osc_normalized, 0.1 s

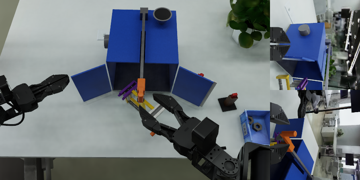R 412 -25 298, 71 65 -26, 67 -74 0, 48. L 564 271 173, 61 -77 -18, -79 -62 1, 4. Camera 159 4 871, 46 2 -89, 1 -100 -1

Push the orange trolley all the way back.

[0.021, 0.018, -0.007, 0.000, 0.000, 0.000, 0.10, 0.018, -0.018, -0.006, 0.000, 0.000, 0.000, 0.94]
